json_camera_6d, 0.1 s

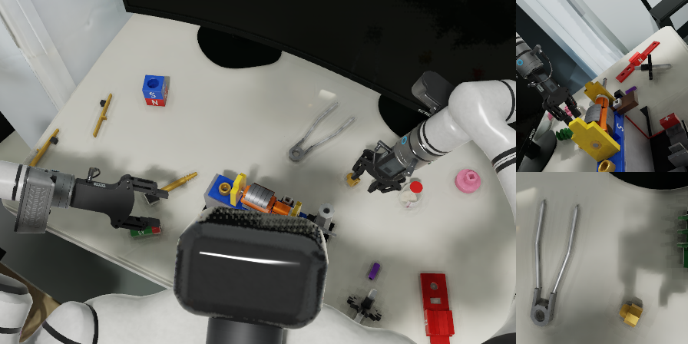R 196 14 989, -31 31 90, 80 60 7, 32. L -173 60 924, 91 21 35, -31 91 28, 47. Camera 981, 0 -42 -91
{"right": {"position": [0.196, 0.014, 0.989], "rotation": [0.517, -0.736, 0.437, 0.796, 0.601, 0.070], "gripper": 0.032}, "left": {"position": [-0.173, 0.060, 0.924], "rotation": [0.257, 0.364, -0.895, -0.312, 0.908, 0.280], "gripper": 0.047}}

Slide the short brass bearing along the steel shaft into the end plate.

{"right": {"position": [0.189, 0.012, 1.010], "rotation": [0.496, -0.752, 0.433, 0.812, 0.579, 0.075], "gripper": 0.031}, "left": {"position": [-0.172, 0.059, 0.923], "rotation": [0.251, 0.368, -0.895, -0.300, 0.909, 0.289], "gripper": 0.047}}
